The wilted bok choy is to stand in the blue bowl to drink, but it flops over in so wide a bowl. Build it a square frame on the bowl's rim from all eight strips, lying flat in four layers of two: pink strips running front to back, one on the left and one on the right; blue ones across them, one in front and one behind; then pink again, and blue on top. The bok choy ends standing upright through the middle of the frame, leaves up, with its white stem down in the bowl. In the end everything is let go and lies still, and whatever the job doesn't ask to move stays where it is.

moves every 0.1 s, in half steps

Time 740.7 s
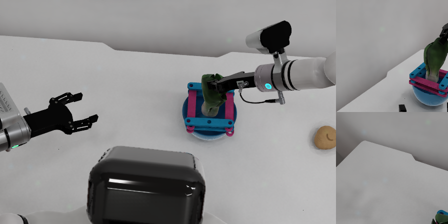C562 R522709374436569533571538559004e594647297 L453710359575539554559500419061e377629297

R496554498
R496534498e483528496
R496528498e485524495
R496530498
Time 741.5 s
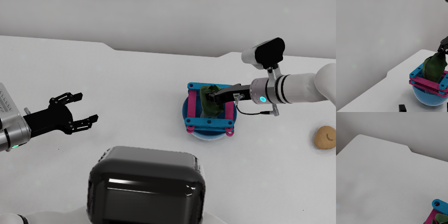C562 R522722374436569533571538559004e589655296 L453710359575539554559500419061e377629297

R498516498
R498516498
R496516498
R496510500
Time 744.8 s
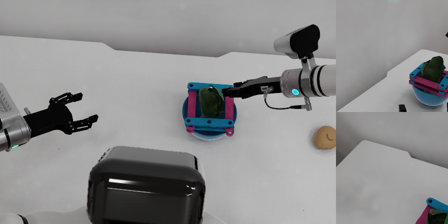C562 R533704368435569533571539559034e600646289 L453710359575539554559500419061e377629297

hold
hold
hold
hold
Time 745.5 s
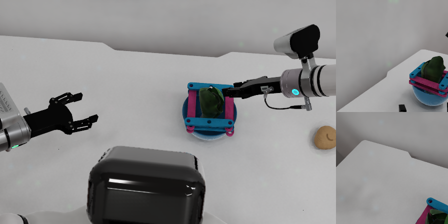C562 R533704368435569533571539559034e600646289 L453710359575539554559500419061e377629297

done
